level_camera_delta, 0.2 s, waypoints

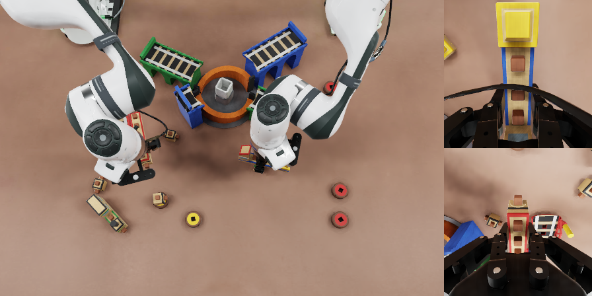R -249 898 307, -6 96 26, -97 1 -26, 31. L 111 977 301, 3 100 -2, -26 -1 -96, 31. Camera 1059, -1 94 33, 100 1 0

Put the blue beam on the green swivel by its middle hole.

R500500500500500500469 L489499502502499503469
